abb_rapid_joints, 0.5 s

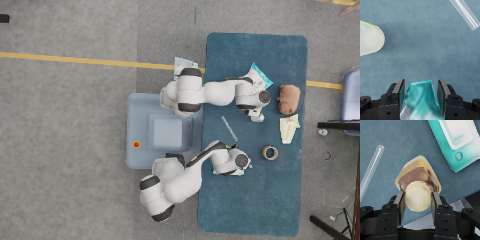R joints 22 -31 9 -153 5 123 7, 316 -63 254, 1 0 -100, -43 -90 0, 29. L joints 2 -12 -2 -150 -9 137 56, 416 242 173, -1 -10 -99, -100 6 1, 36. Camera -56 107 2014, 3 0 -100, 99 11 3
T_ROB_R: MoveAbsJ [21.7,-30.5,8.5,-153.3,4.9,123.1,6.9], vmax, fine, tool0;
T_ROB_R: g_MoveTo 28.8;
T_ROB_L: MoveAbsJ [2.4,-12.1,-1.8,-150.3,-9.3,137.2,56.2], vmax, fine, tool0;
T_ROB_L: g_MoveTo 35.8;

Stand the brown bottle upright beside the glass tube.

T_ROB_R: g_MoveTo 13.8;
T_ROB_L: MoveAbsJ [5.6,-4.1,1.4,-154.1,-13.3,149.0,52.6], vmax, fine, tool0;
T_ROB_L: g_MoveTo 0.0;
